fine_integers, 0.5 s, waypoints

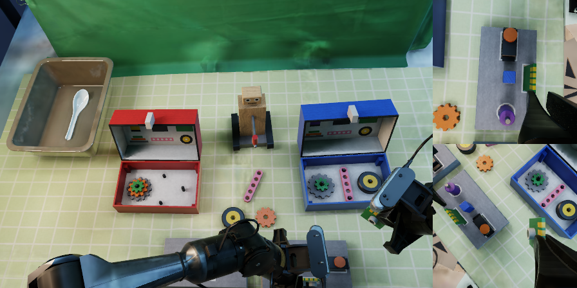R 229 -241 160, 28 32 -90, 78 -63 1, 4. L 129 -81 89, -3 -42 -91, -100 -4 5, 19. Camera -2 5 851, 49 10 -87, 5 -100 -8
22857,-24062,15963,-26207,-12526,-5974,444,12861,-8149,8854,20171,-19102,3961,1922

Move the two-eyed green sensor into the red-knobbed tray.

22572,-24098,16099,-26244,-12440,-5919,0,13185,-8881,8589,20025,-19662,4437,1928
